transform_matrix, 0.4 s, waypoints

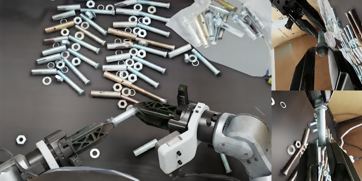R 270 -9 90, 24 91 -35, 53 18 83, 10. L 235 43 98, 62 -77 -16, 20 36 -91, 15. Camera 85 -19 759, 31 3 -95, 9 -100 0
right matrix: -0.816 0.526 0.241 0.270 0.382 0.177 0.907 -0.009 0.434 0.832 -0.345 0.090; gripper: 0.010
left matrix: -0.760 0.201 0.618 0.235 -0.531 0.355 -0.769 0.043 -0.374 -0.913 -0.163 0.098; gripper: 0.015

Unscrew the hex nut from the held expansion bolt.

right matrix: -0.816 0.525 0.242 0.270 0.382 0.176 0.907 -0.009 0.434 0.833 -0.344 0.090; gripper: 0.000
left matrix: -0.787 -0.053 0.614 0.233 -0.613 0.166 -0.772 0.046 -0.062 -0.985 -0.163 0.098; gripper: 0.000
